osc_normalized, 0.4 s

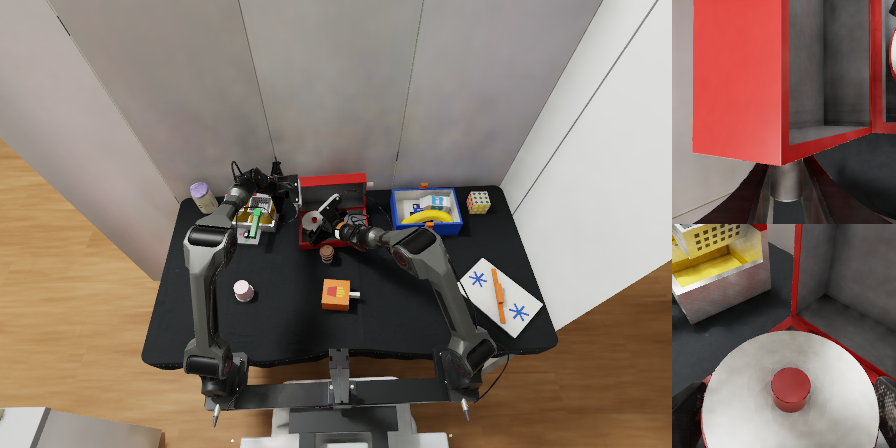R 467 71 53, 59 64 -50, 74 -67 1, 88. L 551 151 124, 49 -36 -80, -86 -5 -50, 16. Camera -199 -4 1042, 55 1 -83, -3 -100 -3

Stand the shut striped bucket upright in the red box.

[-0.001, 0.009, 0.008, 0.004, -0.009, 0.013, -1.00, 0.000, 0.000, 0.000, 0.000, 0.000, 0.000, 1.00]
